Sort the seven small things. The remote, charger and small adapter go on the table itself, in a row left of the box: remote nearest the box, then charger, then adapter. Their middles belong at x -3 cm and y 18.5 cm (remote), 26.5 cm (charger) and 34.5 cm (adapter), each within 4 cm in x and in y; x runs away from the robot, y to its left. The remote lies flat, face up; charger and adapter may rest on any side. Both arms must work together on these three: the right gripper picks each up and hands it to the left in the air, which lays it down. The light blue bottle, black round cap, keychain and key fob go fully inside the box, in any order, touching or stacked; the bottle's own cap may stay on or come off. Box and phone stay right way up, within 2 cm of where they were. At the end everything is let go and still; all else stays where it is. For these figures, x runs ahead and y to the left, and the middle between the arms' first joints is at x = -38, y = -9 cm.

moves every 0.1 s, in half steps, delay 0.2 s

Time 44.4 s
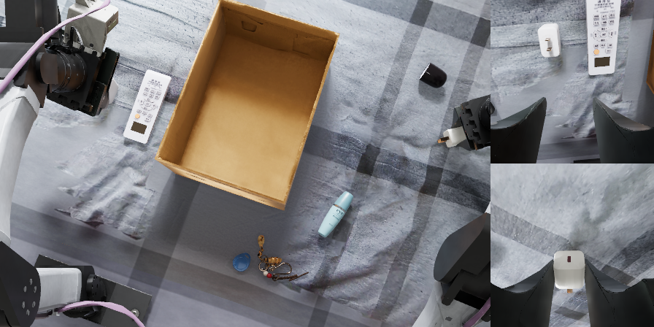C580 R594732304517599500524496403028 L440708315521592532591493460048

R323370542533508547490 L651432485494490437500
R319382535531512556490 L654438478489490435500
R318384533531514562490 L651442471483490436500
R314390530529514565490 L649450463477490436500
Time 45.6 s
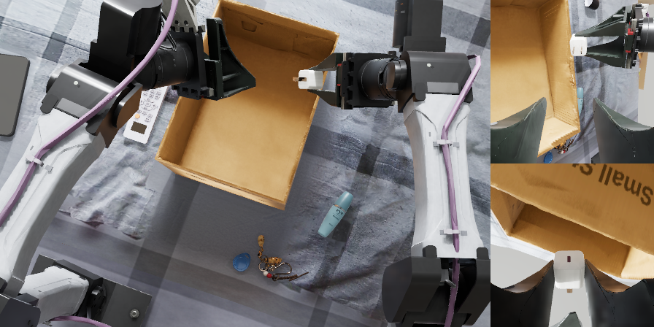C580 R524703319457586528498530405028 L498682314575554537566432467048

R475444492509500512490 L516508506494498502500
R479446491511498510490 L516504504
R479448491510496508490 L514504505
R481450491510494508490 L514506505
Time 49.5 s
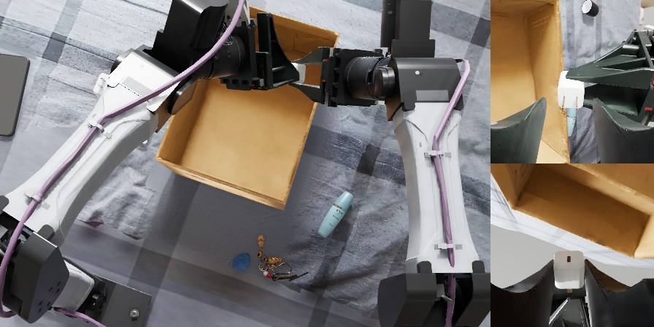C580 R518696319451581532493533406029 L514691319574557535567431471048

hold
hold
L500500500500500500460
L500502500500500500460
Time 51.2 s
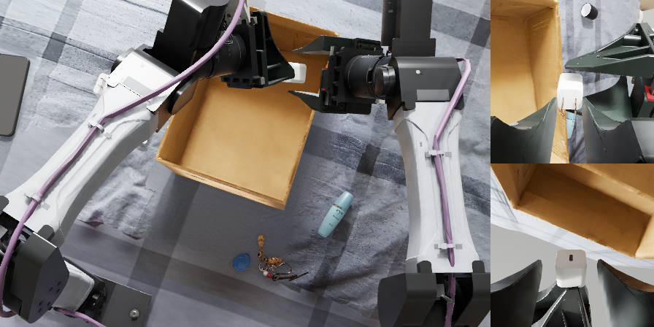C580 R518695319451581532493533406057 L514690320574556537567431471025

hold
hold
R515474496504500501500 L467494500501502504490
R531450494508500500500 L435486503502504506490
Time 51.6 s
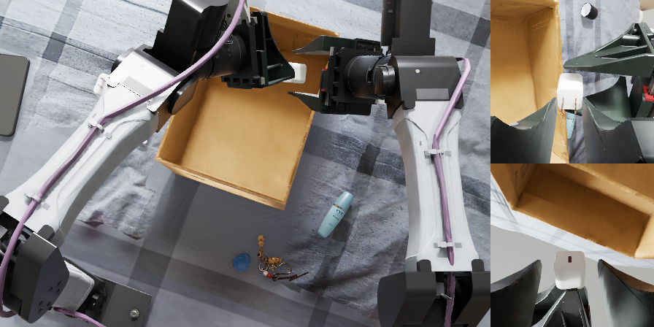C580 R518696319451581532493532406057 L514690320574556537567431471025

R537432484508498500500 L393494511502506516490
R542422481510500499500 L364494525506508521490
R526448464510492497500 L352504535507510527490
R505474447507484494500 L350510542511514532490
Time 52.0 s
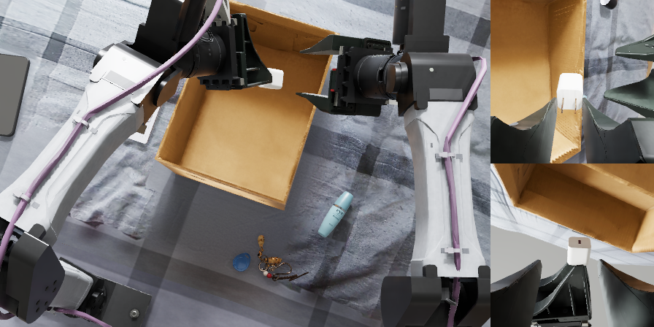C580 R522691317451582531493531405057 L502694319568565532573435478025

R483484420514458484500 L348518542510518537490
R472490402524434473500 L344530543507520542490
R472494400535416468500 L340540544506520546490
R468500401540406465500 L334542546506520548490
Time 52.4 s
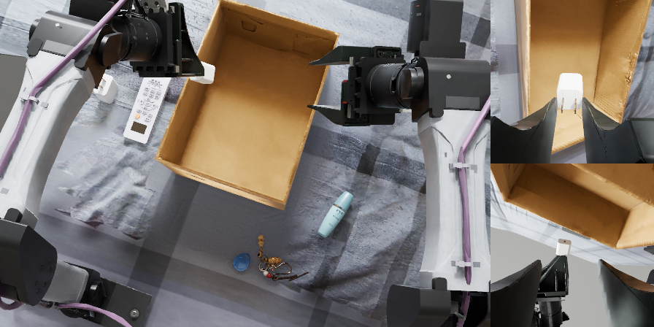C580 R524690311452583527503533406057 L477696323556578528583448480025

R473504406541400467500 L332550544504520548490
R479508411541398467500 L329556541503520551490
R482510414541396468500 L332568538501520549490
R482510416541396468500 L334576537501518549490
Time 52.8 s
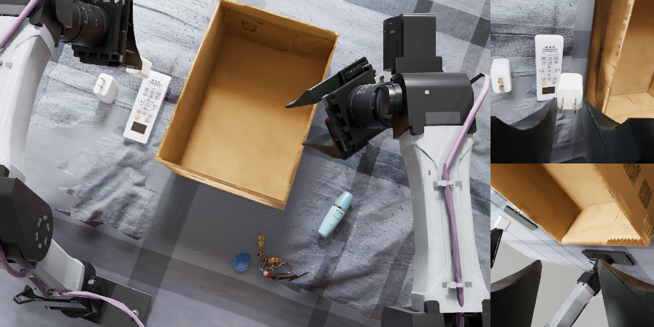C580 R518691297453587518549542424057 L451703328538590523592467477025

R485508419542394470500 L356594519495516543490
R486508421540394473500 L377608505489516538490
R488510423539392475500 L416602495489512528490
R490512424537392476500 L442592492487510522490
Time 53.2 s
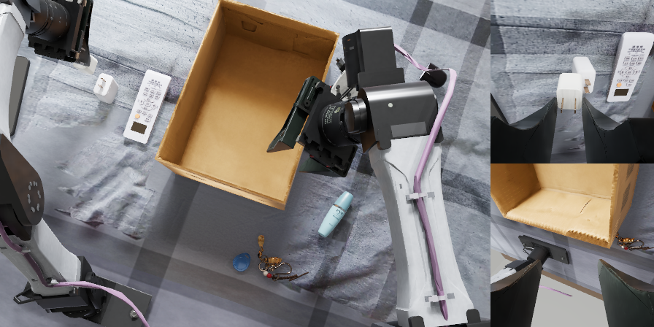C580 R514694286458590510584543467057 L428716334518596522595489472025

R490512430538392478500 L464570497493506514490
R489510435540392479500 L475556500496504509490
R490512437539392482500 L484550494495502505490
R489512435537390482500 L486550487492502502490
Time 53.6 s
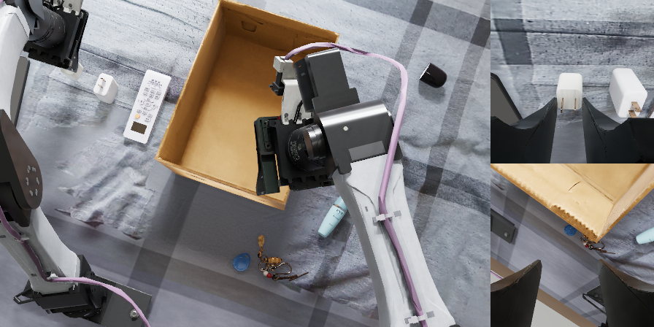C580 R509698275464593503591535523057 L421727336508597521595499468025

R490516439535390485500 L489548482490502501490
R490520439533390485500 L490544484490502501490
R488524439532390488500 L490536484492502500490
R486526438530390488500 L490528484492502500490
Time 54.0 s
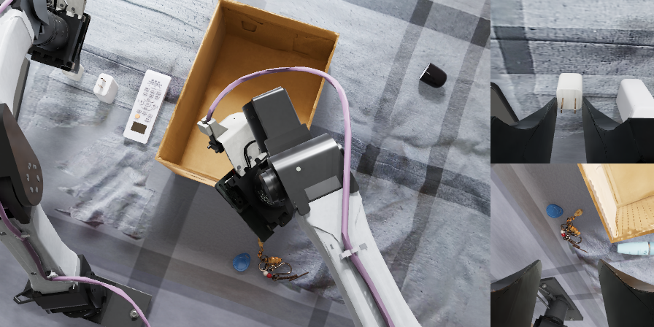C580 R506701265471596498566521572057 L420732337507597522595500468025

R486534438528390489500 L490526484492502500490
R486542440527390491500 L492526484492502500490
R487558452523400492500 L490526484492502500490
R488568464517408495500 L490526484492502500490
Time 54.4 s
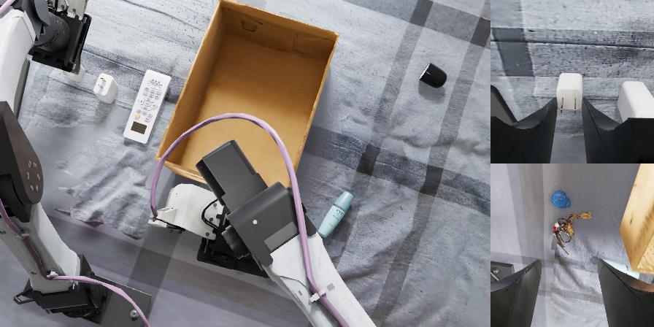C580 R501707254479598495516509598057 L420732337507597522595500468025

R492568479512438497500 L492524484492502500490
R497562488508464498500 L492524484492502500490
R502540493504484499500 L492524484492502500490
R507524488499492496500 L492524484492502500490
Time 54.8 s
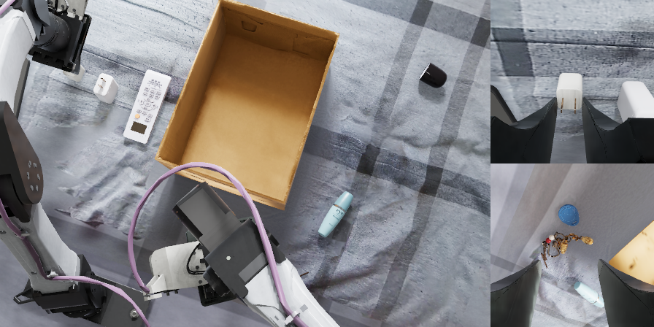C580 R497718250482598495475501597057 L420732337507597522595500468025

R507514488499494496500 L492524484492502500490
R507514488 L492524484492502500490
R507512488 L492524484492502500490
R508512490 L492524484492502500490
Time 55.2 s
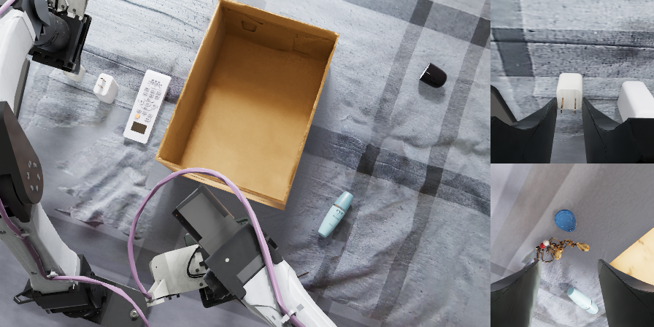C580 R497720250482598495470499596057 L420732337507597522595500468025

R506508492 L492524484492502500490
R503504495 L492524484492502500490
L492524484492502500490
L492524484492502500490
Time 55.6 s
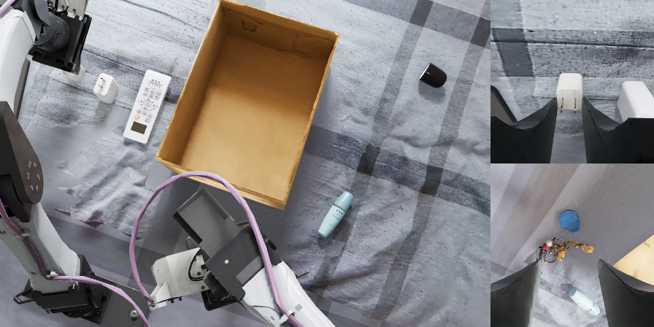C580 R498722249484598494469500595057 L420732337507597522595500468025

L492524484492500500490
L492524484492500500490
L492524484492500500490
L492524484492500500490
L492524484492500500490
L492524484492500500490
L492524484492500500490
L492524484492500500490
L492524484492500500490
L492524484492500500490
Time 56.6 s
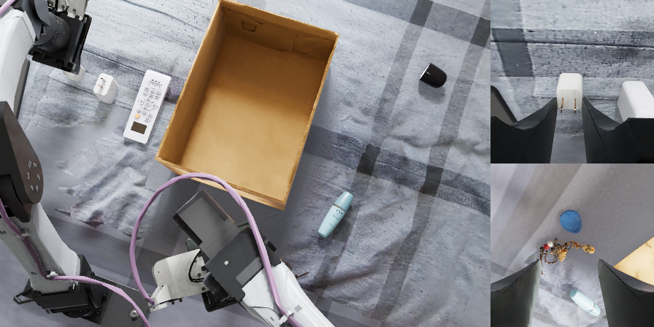C580 R498722249484598494469500595057 L420732337507597522595500467025

L492524484492500500490
L492524484492500500490
R498520499 L492524484492500500516
R495542497500496500500 L492524484492500500516
R498558492498494499500 L492524484492500500514
R501564489495492497500 L492512492
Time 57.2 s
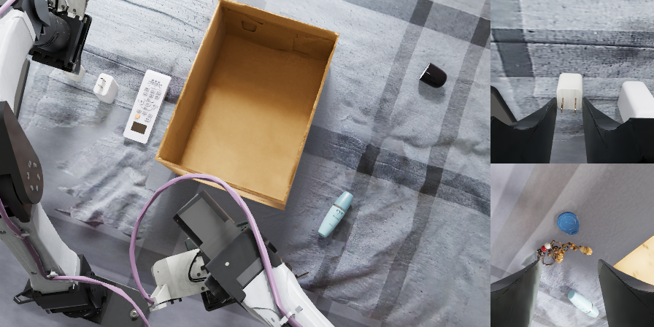C580 R497723249482598496469498595057 L420733336507597521595500467032

R502562491495494495500 L494470508504500501500
R502560491492494494500 L494436518511500501500
R502550491492496494500 L497404519513500503500
R502544491493498496500 L494378526517500502500
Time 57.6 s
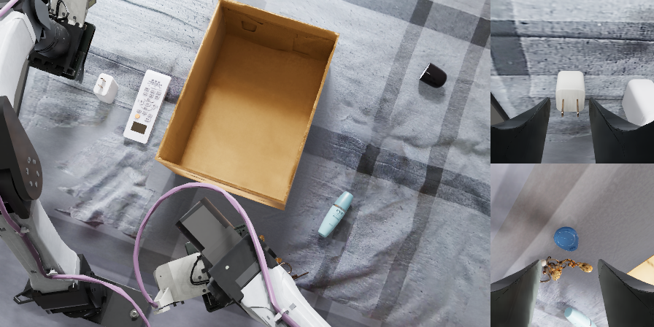C580 R496731249481598497466496594057 L419736333507598517594498467040

R502538491495498495500 L493364498524500498500
R502534491495498495500 L492360471533502491500
R504528491493500496500 L486376454534500489500
R504524493493500496500 L484402448529502490500
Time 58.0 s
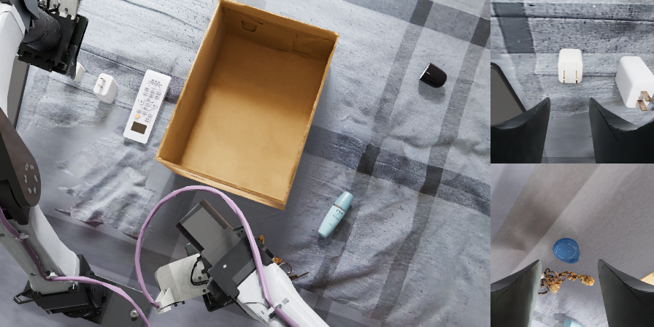C580 R496735249481598497465496594057 L418724332507598518595499467040

R505520495495500495500 L491432457520504491500
R505520495495500495500 L499446465516504492500
R505518495495500495500 L507458480513504493500
R503518495495500495500 L512466489511504493500
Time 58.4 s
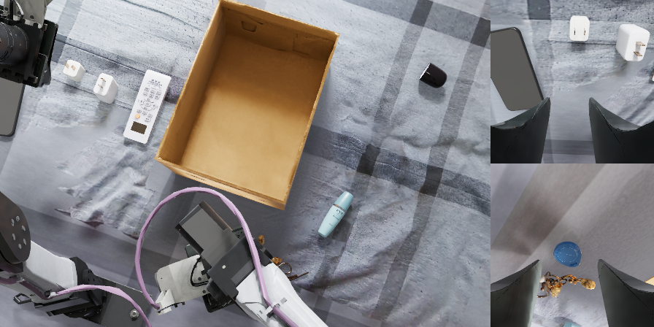C580 R496736249481598496465497594057 L413711325509595530595501469040

R503514495495500495500 L514474496509504494500
R501508498 L511478495507504494500
L512476497507502496500
L512476497507502496500
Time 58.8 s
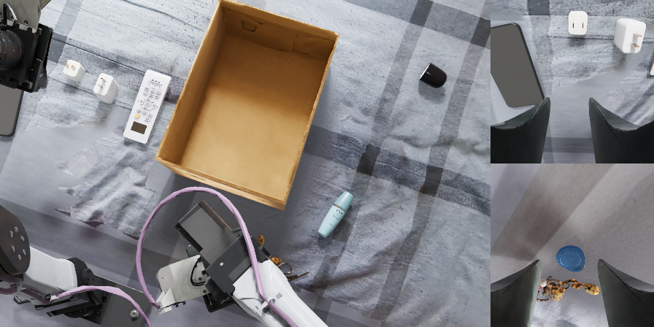C580 R497739248483598494465500594057 L413709323511594532595500468040

L510478497507502496500
R496498501 L508486498
R497498503 L504496499
R497498503
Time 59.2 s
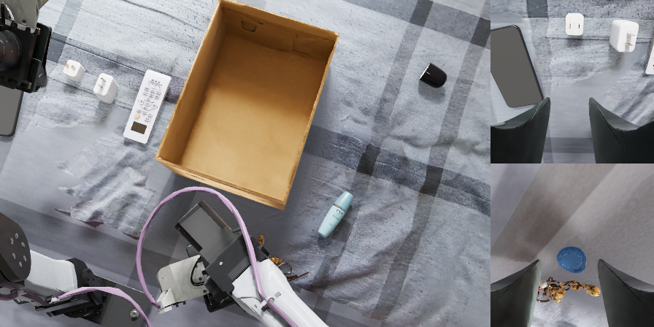C580 R497739248484598494465500594057 L414706323512593535595500467040

R497496503
R497496503
R495496503
R497496503
R497496503
R497498503
hold
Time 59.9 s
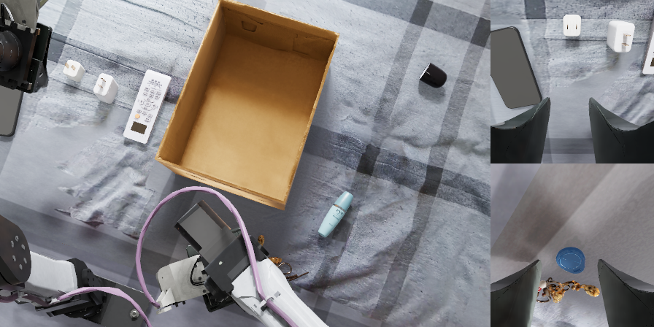C580 R496739248484598494465500594057 L415706323513593535594499467040

hold
hold
hold
R499502498
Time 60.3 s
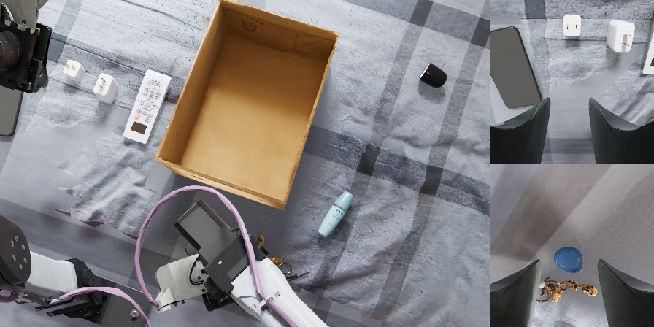C580 R496739248483598494465499594057 L414706323513593535594499467040

R499504498
R499504498500500500460
R501504498500500500460
R503504497498500501460
R503504497498500501473
R503504497498500501473
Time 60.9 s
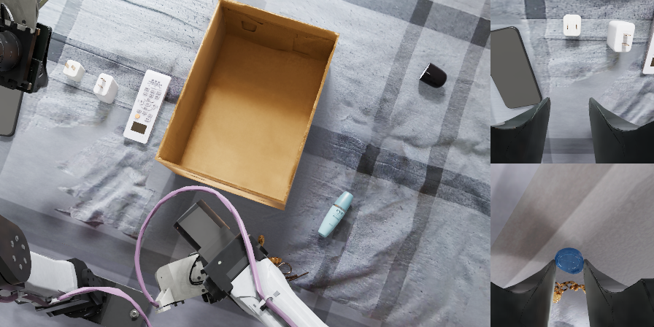C580 R496739248483598494464500593028 L414706323513593535594499467040

R503504497498500501473
R503504497
R503504497
R503502497
R503502497
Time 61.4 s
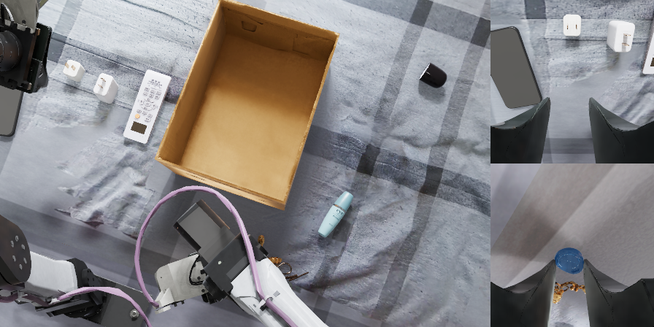C580 R496739248483598494464500593028 L414706323513593535594499467040

R503502497
R503502497
R503502497
R503502497
R503502497
R503502497
R503502497
R503502497
R503502497
R495470505505500503490
R487440514508500506490
R491400519511512512490
R487364530515524517490
R486330543521544524490
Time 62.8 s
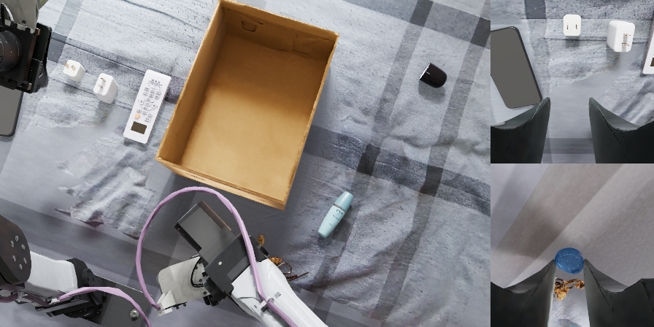C580 R497737247485598492464502593028 L414706323513593535594499467040

R493318552524562527490
R500326572522576529490
R509340589522584529490
R513382621520590528490
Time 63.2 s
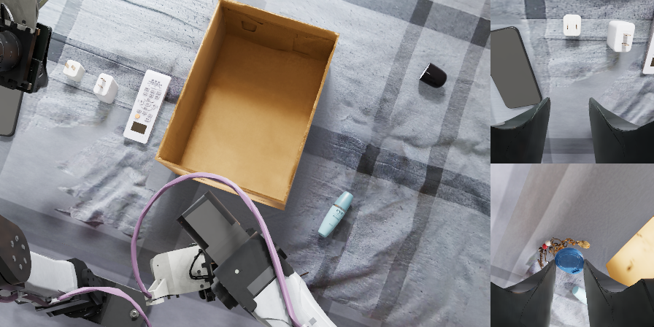C580 R497715251476597502482493598028 L414706323513593535594499467040

R518418640519594526490
R521452652517596525490
R524474655515596525490
R530482653515598525490
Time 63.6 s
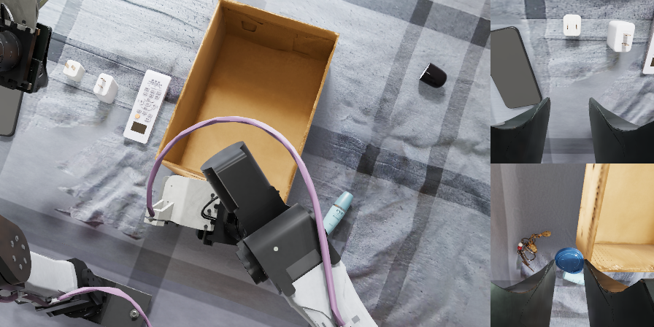C580 R498699270467591525527484595028 L414706323513593535594499467040

R530484653517598526490
R530492653518598528490
R532498653518598528490
R534508654518598528490
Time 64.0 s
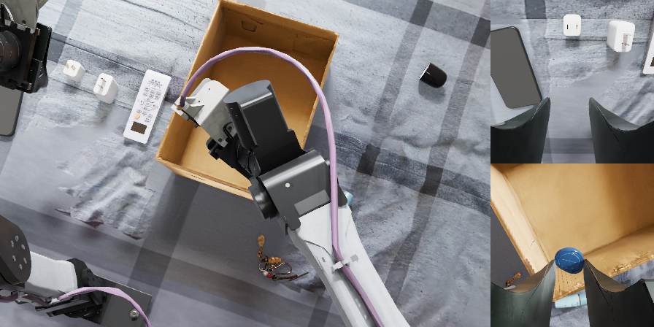C580 R501700294472584545568484572027 L414706323513593535594499467040

R537512658520598530490
R537528649520594528490
R538542643519590526490
R528568598515578519490
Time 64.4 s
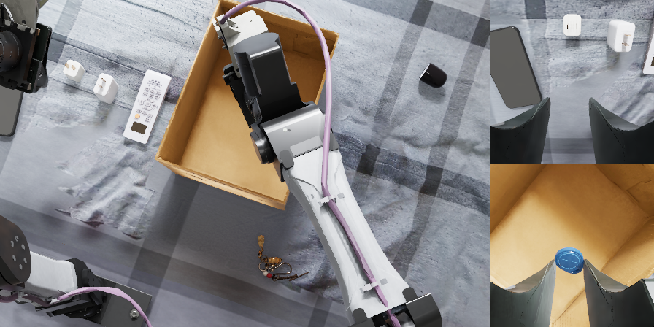C580 R505708318485578561593491534027 L414706323513593535594499467040

R522588558512566513490
R515574527508546508490
R513566511505530503490
R510550508504518499490
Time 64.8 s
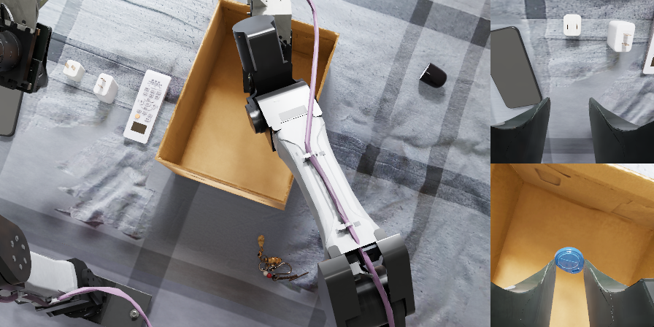C580 R507722332500573568600499501027 L414706323513593535594499467040

R508538506503512497490
R506526507503510497490
R506520507503510497490
R504512507503510497490
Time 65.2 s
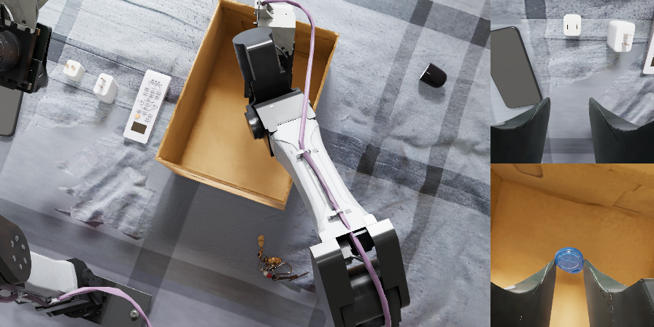C580 R508731333503573568600500495027 L414706323513593535594499467040

R503506505501510498490
R503502505504508499490
R504498507504508499490
R503498505504508499516
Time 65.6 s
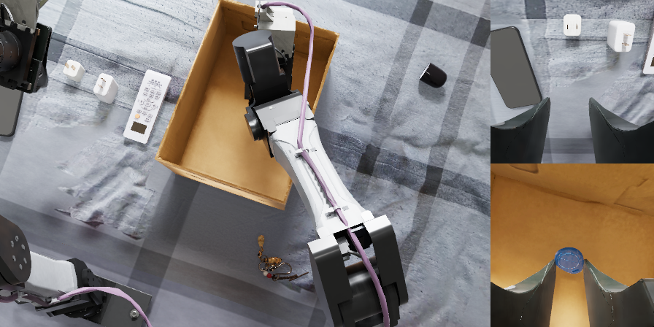C580 R509733333504573568600500494027 L414706323513593535594499467040

R502496508504508499516
R502496508504506499514
R500496506
R500494506
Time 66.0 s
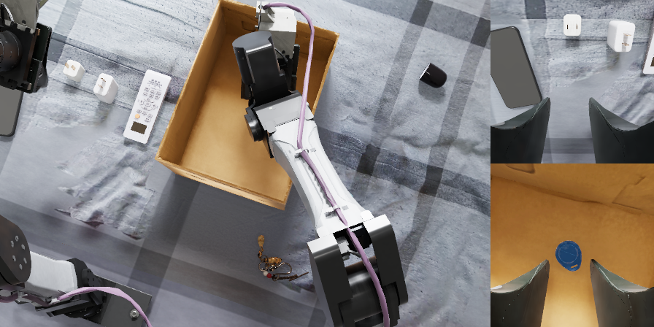C580 R509734332506573568600500492042 L414706323513593535594499467040

R498492507
R497492505
R497494505
R497494505
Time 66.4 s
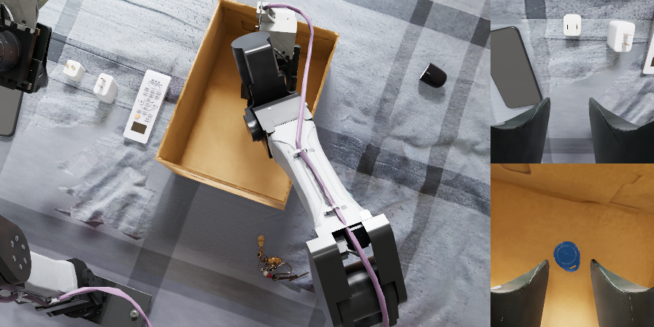C580 R509734333507573568600499491042 L414706323513593535594499467040

R497494505
R499494502
R499494502
R499496502
